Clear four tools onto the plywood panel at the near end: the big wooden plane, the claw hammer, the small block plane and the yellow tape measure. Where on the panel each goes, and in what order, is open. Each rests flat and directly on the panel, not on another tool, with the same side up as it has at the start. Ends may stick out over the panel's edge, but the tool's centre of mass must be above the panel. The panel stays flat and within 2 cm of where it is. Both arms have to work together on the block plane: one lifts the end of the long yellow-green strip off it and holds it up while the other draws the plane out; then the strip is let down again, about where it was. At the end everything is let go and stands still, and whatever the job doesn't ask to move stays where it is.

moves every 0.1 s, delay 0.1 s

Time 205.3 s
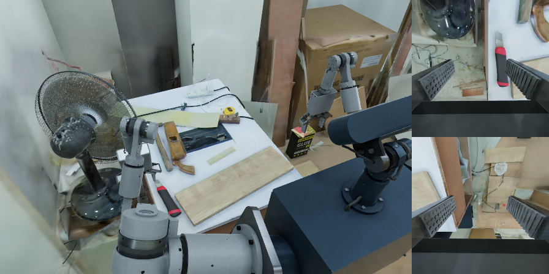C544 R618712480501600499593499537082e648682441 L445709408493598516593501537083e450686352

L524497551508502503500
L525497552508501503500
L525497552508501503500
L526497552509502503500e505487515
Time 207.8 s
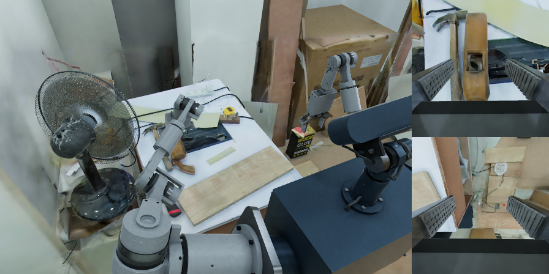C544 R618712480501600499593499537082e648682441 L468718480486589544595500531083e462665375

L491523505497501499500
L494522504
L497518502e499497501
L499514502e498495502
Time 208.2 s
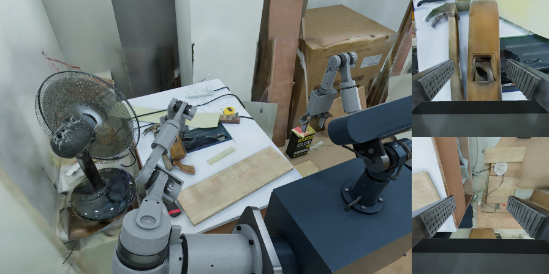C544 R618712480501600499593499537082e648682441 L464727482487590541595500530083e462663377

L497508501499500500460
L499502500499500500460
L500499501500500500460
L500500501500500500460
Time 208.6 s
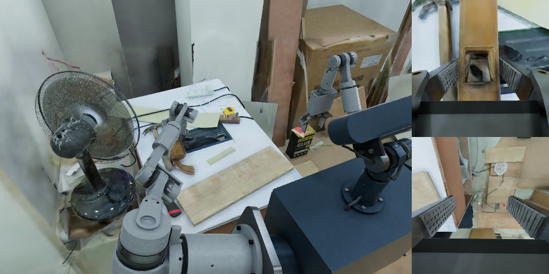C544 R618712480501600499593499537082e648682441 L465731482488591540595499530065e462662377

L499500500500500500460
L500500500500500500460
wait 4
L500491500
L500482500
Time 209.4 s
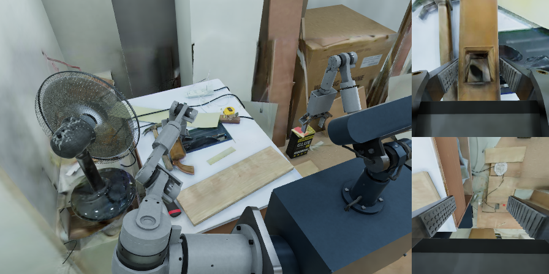C544 R618712480501600499593499537082e648682441 L465731482488591540595499530065e462662377

L500471500
L501463500
L512466489
L523471477501499500490
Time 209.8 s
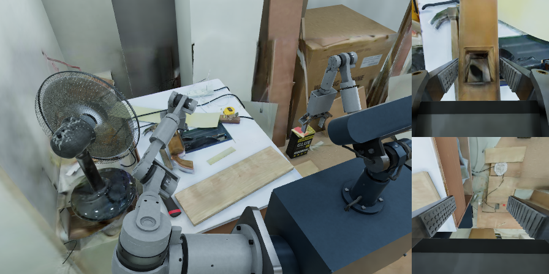C544 R618712480501600499593499537082e648682441 L465719480487591539595500530065e460660378

L532485466501498500490
L539497460500498500490e500520487
L541503457499498500490e503519488
L540500457500498500490
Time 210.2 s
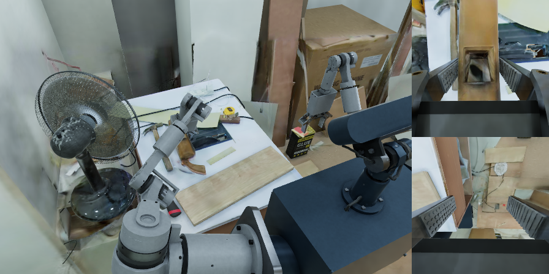C544 R618712480501600499593499537082e648682441 L478713464485591538594501534065e459666374

L541500457501498500490
L542500457500498500490
L542501457500498499490e515510494
L543501457500498499490e514507495
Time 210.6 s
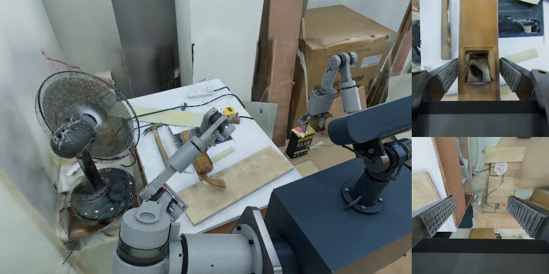C544 R618712480501600499593499537082e648682441 L495713445484591538592501538065e466674369

L539503458
L539506460500499500490
L532514467
L526520474e503505495
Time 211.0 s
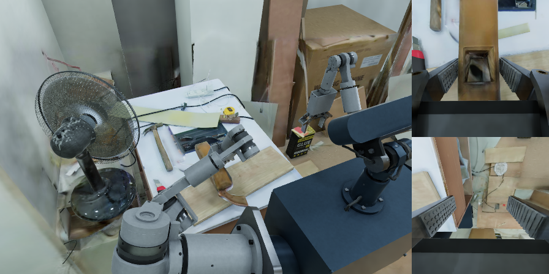C544 R618712480501600499593499537082e648682441 L512715428482591537591501541065e474678366

L518517481e494498502
L509511489
L504505496
Le498497502
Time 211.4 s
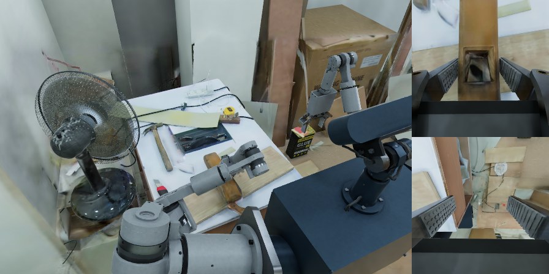C544 R618712480501600499593499537082e648682441 L519721421483591537591501541065e475680364

Le497497503
hold
hold
hold
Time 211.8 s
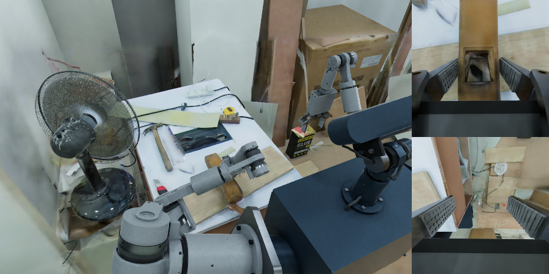C544 R618712480501600499593499537082e648682441 L520721420483591537592500540065e474679365

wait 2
L501505500
L501511500
L500512500e490495504
L499512500e488492506
L498506502501500501517
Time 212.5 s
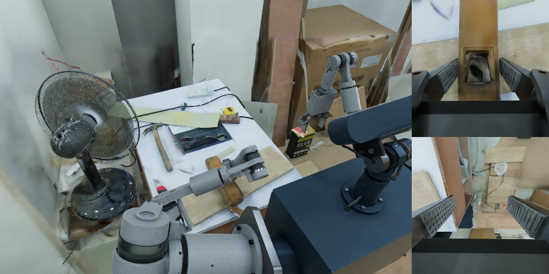C544 R618712480501600499593499537082e648682441 L520725420484591537592500540065e473679365

L499501500501500500517
L500500500500500500516
L500501500500499500509
hold
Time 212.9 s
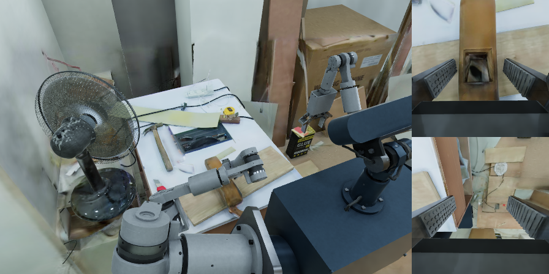C544 R618712480501600499593499537082e648682441 L520725421483591539591500541079e471678366

hold
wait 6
R496500503501498501484 L500491500
R491500506502496502484 L500483500
R486500510503494504488 L500471502500501501500
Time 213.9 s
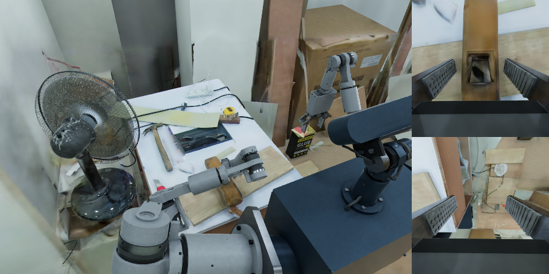C544 R618712481500600500592500539071e647682441 L519723421482591538591500542079e471677367

R482499513504492505500 L500462503e499471524
R477499516506490505500 L500466520503509505460e493462528
R472499519507488506500 L497472538505516511460
R469499521507487508500 L493483543505517514460
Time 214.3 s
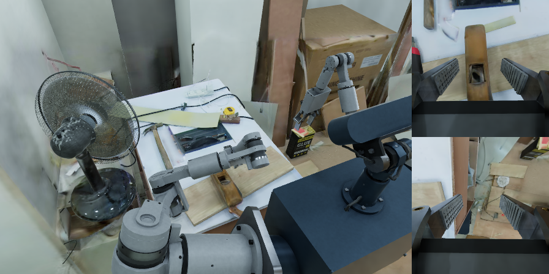C544 R609712487492599508586503552064e646681441 L520710427482589542595504532062e471666375

R468498523507487508500 L495490544506518514475
R467498523507486508500 L494495542506518514495
R467499523507486508500 L494498541506519515500e490476510
R468499523507486508500 L495501539505519514500e490479508
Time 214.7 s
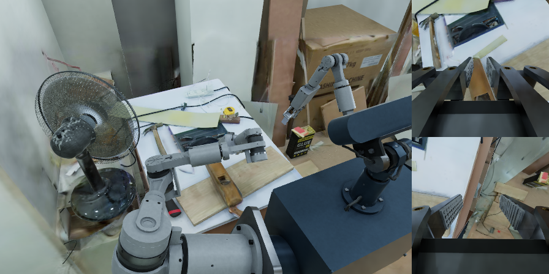C544 R594711498477596516572506569064e644681442 L518707445478580555597523505025e468656380

R467499522508486508500 L493501537506518514500
R467498523508486508500 L495504535506518514500
R467499522507486508500 L494507533505518515500
R468499523507487508500 L495509532505518514500
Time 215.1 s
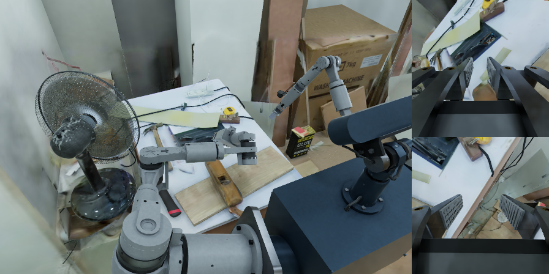C544 R579711508461590520554504584064e642679442 L517708461480571568588544480025e464650382

R468499522507486508500 L495510531505518514500
R468498522507486508500 L495511529505518515500
R468498522507486508500 L494512528506518514500
R466500523507487508500 L495513528505518514500
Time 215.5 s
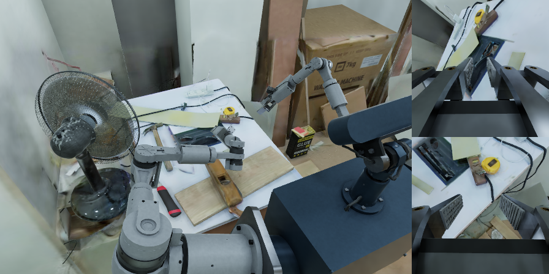C544 R565710518446582520533499594064e639676445 L516712475488560579568563462025e460649382

R465500523507488508500 L495513528505518515500
R467505517505491505500 L495515533505518514500
R468509511502495502500 L495518537504516512500
R472509506 L497519534503509508500
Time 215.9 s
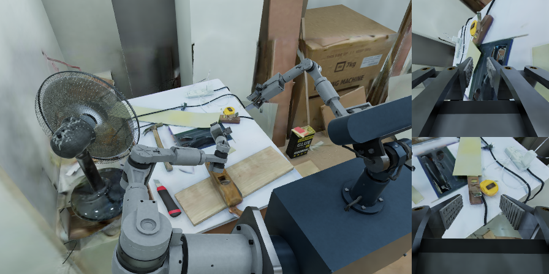C544 R550712527436575517518493598064e634669449 L515718489499552585541578452025e458649382

R478510503 L497518532502503504500
R484507502 L500513523
R489505501 L502510515
R494502500 L501505508
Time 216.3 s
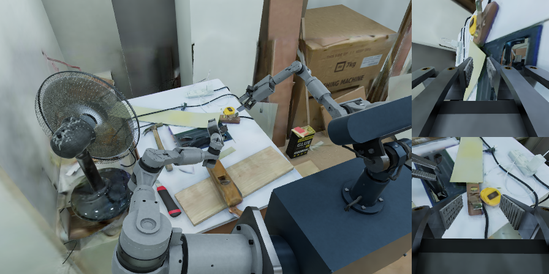C544 R541715528435574516517493598064e627664450 L512724502501550587534581453025e464652382

hold
hold
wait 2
L504504502
L507508505
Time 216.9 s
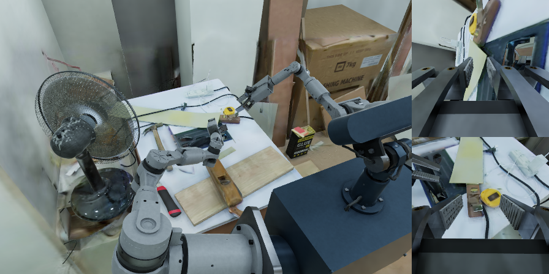C544 R540715528435574516517493598064e627663450 L513725503501550587534581453025e468654381

L506509507
L504509508
L502507508
L501505508
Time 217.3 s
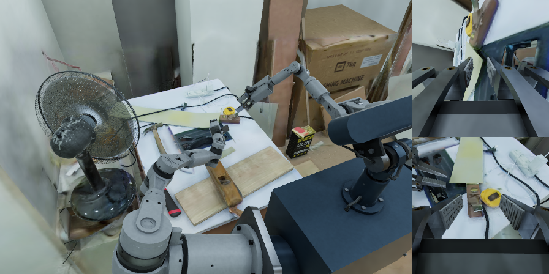C544 R540715528435574516517493598064e627663450 L515729506501550587534581453025e474657380

L500504508
L501505507
L501503504
hold
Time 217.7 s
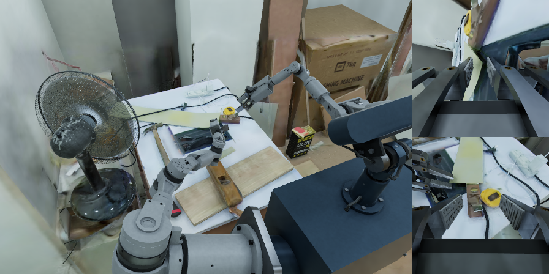C544 R540715528435574516517493598064e627663450 L515731510501550587534581453025e481660379

hold
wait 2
R500502500501500501500 L499499503502500499500
R499505499501499502500 L497497505504500499500
R499509497500499502500 L498499504504500500500
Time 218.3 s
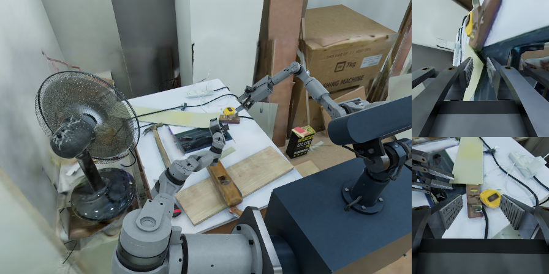C544 R540715528434573517516492598064e627664450 L515730510501548588535582455025e482661378

R499510497500499503500 L500500503504500500500
R498512496500498503500 L500500502504500500500
R498514496500498503500 L499499502504500500500
R498514497 L500496502504500500500
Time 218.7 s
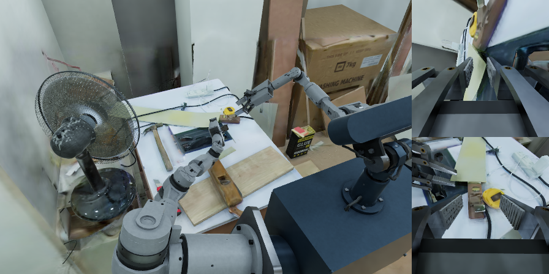C544 R539720527431570515514492599064e627666448 L514730512502542591535585460025e485665376

R499514498500499501500 L499494502504500500500e498497503
R498512499 L498490502506500501495e491492506
R498512499 L498486502507501503495
R498511499 L498485500507502504495
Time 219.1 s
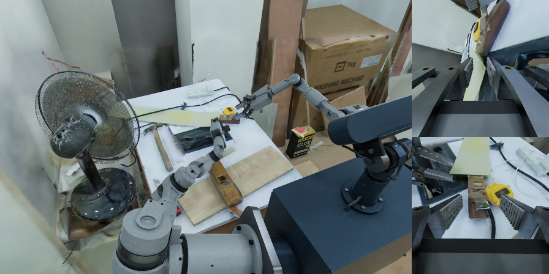C544 R539726526430569515513492599064e627667448 L516727512502535594534588466023e484665376

R498511500 L498485499507501504495
R499510500 L499487499506501503495
R499508500 L499487499505501503495
R499507500 L498488499504501503495
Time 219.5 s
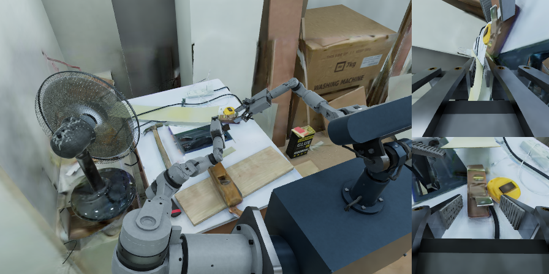C544 R538731526430570514513492599064e626667448 L516721512502526597528593475014e480663377

R499505500 L498489500504501503495
R499502500 L498494500502500502495
L500499500500500500495
hold
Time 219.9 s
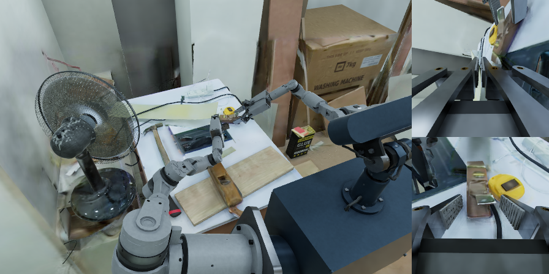C544 R538733526430570514513493599064e625666448 L515717511502521598525595479004e478661378

hold
hold
L499500501500500500508
R500500500500500501460 L499500501
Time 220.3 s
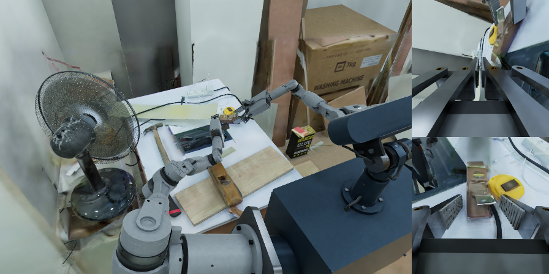C544 R538733526430569514513493599064e625666448 L515717512502522598525594478003e478661378

R500500500500500501460 L500500500
R500501500500500500460
R500500500500500500460
R500500500500500500460
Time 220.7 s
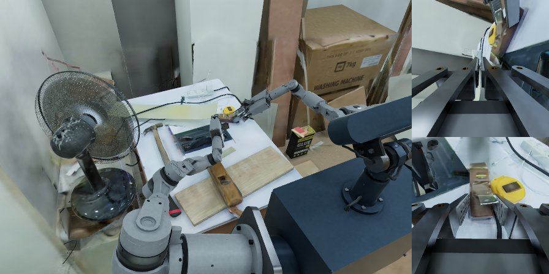C544 R537732527429568514513493599041e625666448 L515717512502522598525594478003e478661378

R500500500500500500460
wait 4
R503493499
R507485499
R517484495
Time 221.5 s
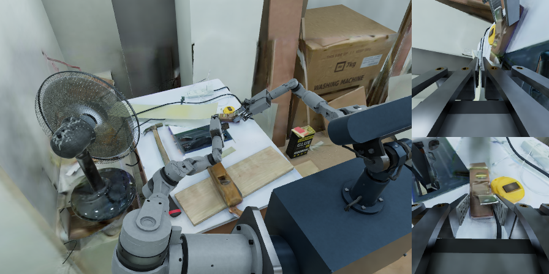C544 R538730526429569514513493599041e627668447 L515717512502522598525594478003e478661378

R526484491
R531485482
R534487475
R531493463500498500490
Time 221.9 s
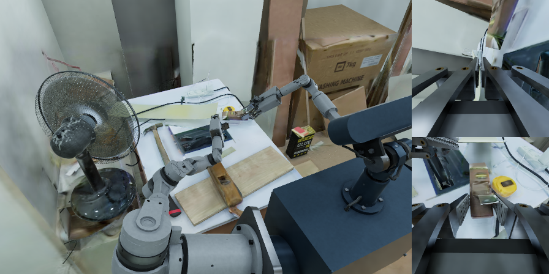C544 R549723520429569514513493599041e635678441 L515717512502522598525594478003e478661378

R527497453499496500490
R526499450498497500490
R525498450498497499490
R524497449499496499490
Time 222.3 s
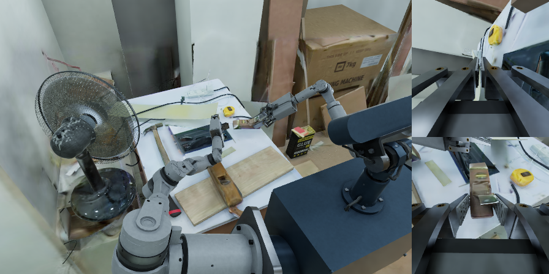C544 R561720500429569509507495600041e646691430 L515717512502522598525594478003e478661378

R525497449499497500490
R525497449499497500490
R524497449499497500490
R524499452498497500490
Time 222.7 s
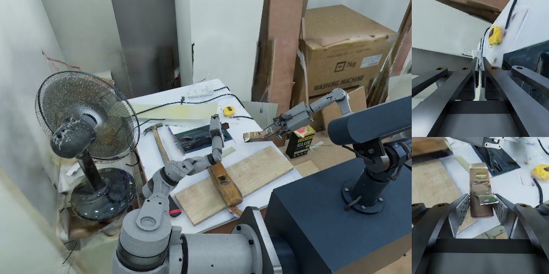C544 R571718477428570504502496600041e656699418 L515717512502522598525594478003e478661378

R525502453499497499490
R522508461
R519514469
R514512478
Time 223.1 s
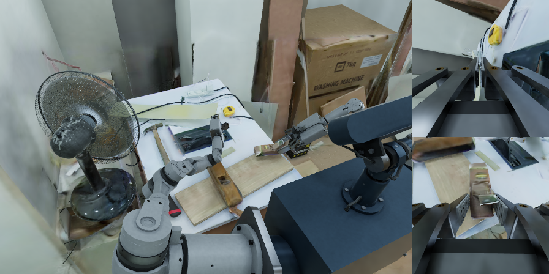C544 R580720459429570501499497600041e664704405 L515717512502522598525594478003e478661378

R510510485
R505504493
R501501498
hold
